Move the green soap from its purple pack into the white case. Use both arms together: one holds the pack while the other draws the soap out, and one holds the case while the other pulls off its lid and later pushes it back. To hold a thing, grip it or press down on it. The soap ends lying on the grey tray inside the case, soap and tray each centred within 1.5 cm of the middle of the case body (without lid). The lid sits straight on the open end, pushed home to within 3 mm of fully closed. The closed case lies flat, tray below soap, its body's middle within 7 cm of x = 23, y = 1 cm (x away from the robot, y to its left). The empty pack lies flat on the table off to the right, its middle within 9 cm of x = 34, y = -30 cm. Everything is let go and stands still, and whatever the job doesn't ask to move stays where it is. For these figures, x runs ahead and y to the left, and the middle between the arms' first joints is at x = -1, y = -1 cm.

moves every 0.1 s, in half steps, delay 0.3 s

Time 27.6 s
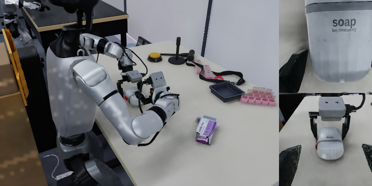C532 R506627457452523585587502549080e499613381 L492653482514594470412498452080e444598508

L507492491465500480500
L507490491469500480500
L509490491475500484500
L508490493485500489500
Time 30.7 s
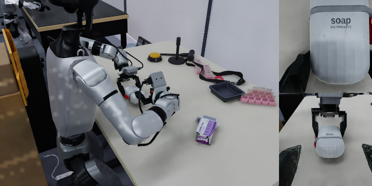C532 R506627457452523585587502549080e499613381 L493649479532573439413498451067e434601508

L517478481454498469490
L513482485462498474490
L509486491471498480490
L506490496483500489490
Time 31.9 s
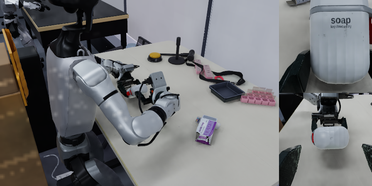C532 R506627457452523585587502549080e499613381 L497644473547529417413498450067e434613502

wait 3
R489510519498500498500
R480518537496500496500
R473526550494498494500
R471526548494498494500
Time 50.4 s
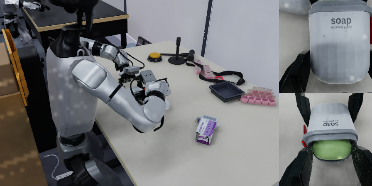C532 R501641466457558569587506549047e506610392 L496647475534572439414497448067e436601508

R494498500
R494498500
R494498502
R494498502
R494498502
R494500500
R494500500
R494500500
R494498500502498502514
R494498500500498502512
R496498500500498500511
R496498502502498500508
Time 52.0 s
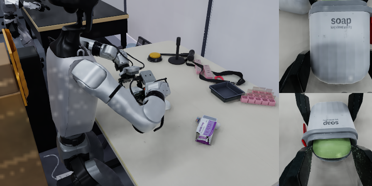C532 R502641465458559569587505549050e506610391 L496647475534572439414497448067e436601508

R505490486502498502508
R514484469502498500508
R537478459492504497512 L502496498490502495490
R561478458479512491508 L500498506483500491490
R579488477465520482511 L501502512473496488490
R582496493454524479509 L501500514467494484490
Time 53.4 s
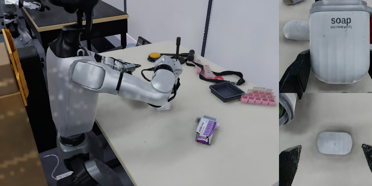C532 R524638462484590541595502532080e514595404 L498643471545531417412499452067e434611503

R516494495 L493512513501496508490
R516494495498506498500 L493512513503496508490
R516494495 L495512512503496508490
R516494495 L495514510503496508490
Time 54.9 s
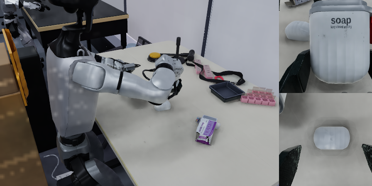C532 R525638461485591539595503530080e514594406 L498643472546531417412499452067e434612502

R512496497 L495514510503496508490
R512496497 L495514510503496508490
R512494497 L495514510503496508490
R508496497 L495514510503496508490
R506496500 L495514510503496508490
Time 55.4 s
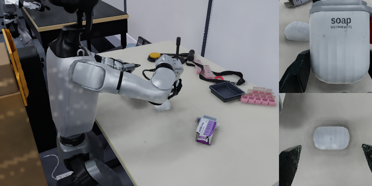C532 R525638461485591539596503529080e514594406 L498643471545531416412499452067e434612503

R508496497 L495514510503496508490
R508496497 L495514510503496508490
R508496497 L495512510502496506490
R506496500 L494510506
R506496500 L496506504
R506496500 L498504502
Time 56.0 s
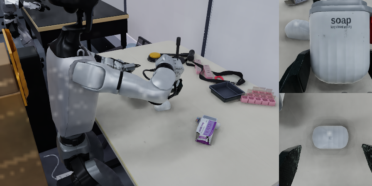C532 R525638461485591539596503529080e514594406 L498643472546532417413498451067e434611503

R506496500 L496504502
R506496500 L496504502
R504498500 L496504502
R504496500 L498504500
R504496500 L498504502
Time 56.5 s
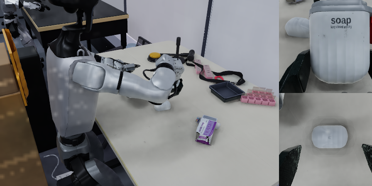C532 R526638461486591539596503529080e514594406 L497644472546533417413497450067e434611503

R504496500 L498504502
R504496500 L498504500
R504498500
R504498500
hold
R500514504
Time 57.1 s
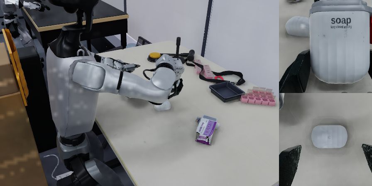C532 R526638461486591539596502529080e514595406 L497644473546533418413497450067e433611503

R496532506
R495548510
R495554510
R497550512
R499546508
R498536506
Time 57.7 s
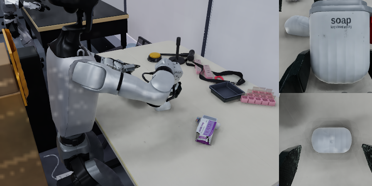C532 R525643462485591539596503529080e513597407 L497644473546533418413497450067e433611503

R498530504
R498520502
R498514500
R498508496
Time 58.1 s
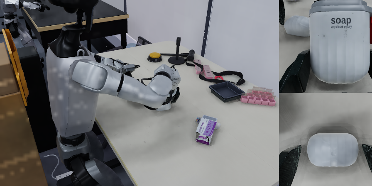C532 R524650464486591540596503529080e512601409 L497644472546533418413497450067e433611503

R498508496
R498506496
R498506498
R498506498
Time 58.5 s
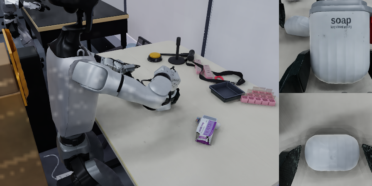C532 R524651464486591540596502528080e512601409 L497644472546533418413497450067e433611503

R498506498
R498506498
R496506498
R498504498
R498504498
R498504498
R498504498
R498504498
R498504498
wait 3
R498500500500498500460
R498500500500498500460
R498500500500498500460
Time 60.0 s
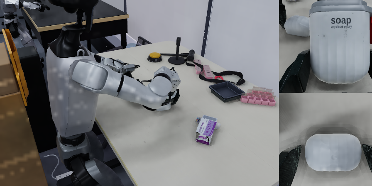C532 R524652464486591539596503528080e511602409 L497644472546533418413497450067e433611503

R500500500500500500460
R496484498506500502460
R490468497514498503490
R478450495533496508490
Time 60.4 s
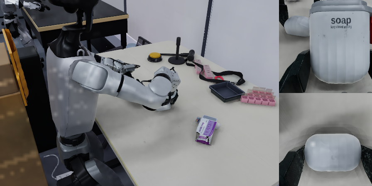C532 R524652464486591539596502529067e512602408 L497644472546533418413497450067e433611503

R468438498549494513490
R462438501559492514490
R462436507565490514490
R462438505567490514490
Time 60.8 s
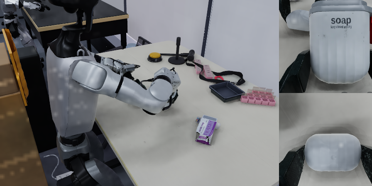C532 R523648462484587547596502530067e511603402 L497644472546533418413497450067e433611503

R466436502567492514490
R468436500567492512490
R468436498567492512490
R470438494567492512490
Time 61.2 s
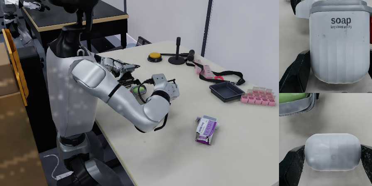C532 R515641460473561575594500534067e505609387 L497644472546533418413497450067e433611503

R469442492567492514490
R467448492565494514490
R465454492563494514490
R472474498545496511490
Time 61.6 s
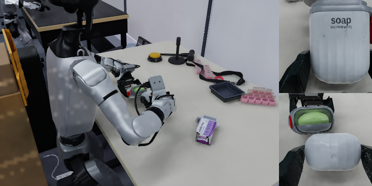C532 R509634459466527590593494536067e496614381 L497644472546533418413497450067e433611503

R480492501528498506490
R490500501512500503490
R492502499
R492504497
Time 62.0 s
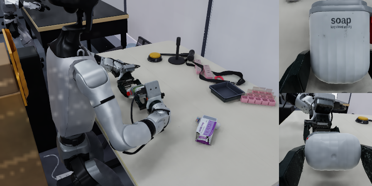C532 R504630459463500593593490536067e490620382 L497644472546533418413497450067e433611503

R492502499
R494502498
R494502498
R494502498
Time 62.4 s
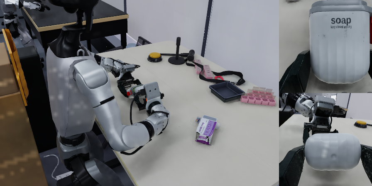C532 R504629459464497593593489535067e489621383 L497644472546533418413497450067e433611503

R494500498
R492500499
R494500498
R492500499
R492500499
R492500499
R484504505500496504490
R477508512502494504490
R475514518502494502490
R481520519
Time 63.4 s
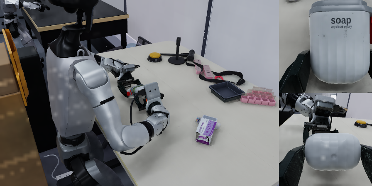C532 R503630459464496593593489536067e489622383 L497644472546533418413497450067e433611503

R485520517
R487520515
R493512513
R495504512
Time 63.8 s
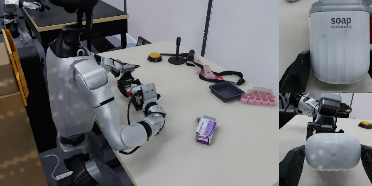C532 R500632462461495592592489538067e488623385 L497644472546533418413497450067e433611503

R497496514
R499492516
R499492518494496504490
R499492518494494504490
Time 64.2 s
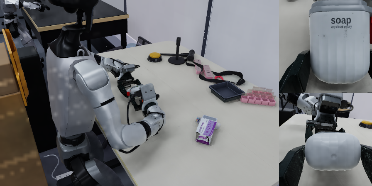C532 R500633464462495592592488537067e488624387 L497645473546534418413496450067e433611503

R495492518486490505490 L500498498
R493496516480486505490 L500496496
R487498513472484506490 L500496494
R487500511470482506490 L499496492
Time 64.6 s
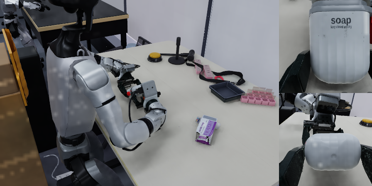C532 R501633467460500592591490540067e492622389 L497645474547534419414497449067e433611503

R485502509472482506490 L499496492
R482504507474482508490 L499496492
R480506503480486505490 L499494492
R480508501484490505490 L499494492
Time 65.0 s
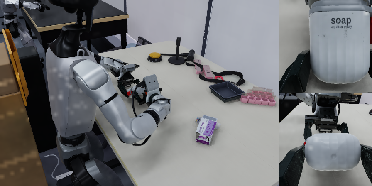C532 R501633468453515587588497548067e496619390 L497645474547535419414497449067e433611503

R486506501492496503490 L500496494
R488508501 L502496494
R490506501 L502494494
R490504501 L502494494
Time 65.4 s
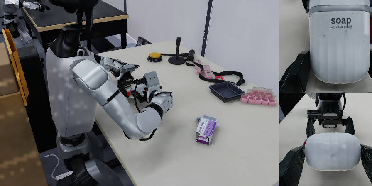C532 R500634469448524582585503553067e500617391 L497645474547535419414496449067e433611503

R490504501 L504492494
R490504501 L504492494
R490504501 L504492494
R490504501 L504492494
R490502501 L504492494
R492502501 L504492494
R492502501 L504492494
R492502501 L504492494
R492504501 L504492494
R492504501 L504492494
R492502501 L504492494
R492502501498498502514 L504492494
R492502501498498502514 L504492494
R492502501498498502513 L504492496
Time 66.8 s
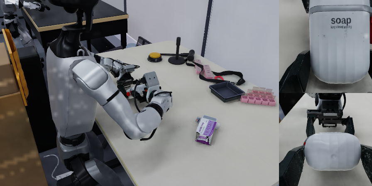C532 R500635469448525582585503553067e500617391 L497646474547535419414496449067e433611503

R492500501 L508492501
R503496484 L508492501
R516490467 L510492501
R536482441 L510498503512498505490
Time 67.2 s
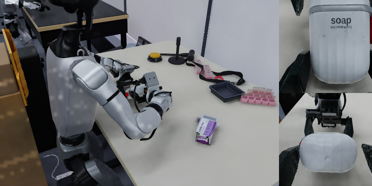C532 R500635469448525582585504553080e500617391 L496646472544535417413495451067e433611503

R557466430 L503512512527496516490
R562464434506502500500 L497528516544494529490
R557466446506502502500 L495534514553494537490
R536476470506502502500 L495536514559494538490
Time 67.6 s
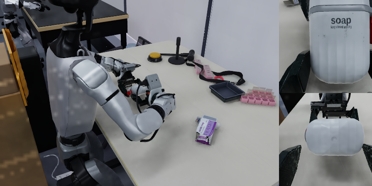C532 R503635462446527580584506554080e500615388 L498643471545535418412499452067e434610503

R521484487 L491538517559492540490
R512486497 L489544523559490540490
R510488499 L490546527561490538490
R508488499 L490544525542492527490
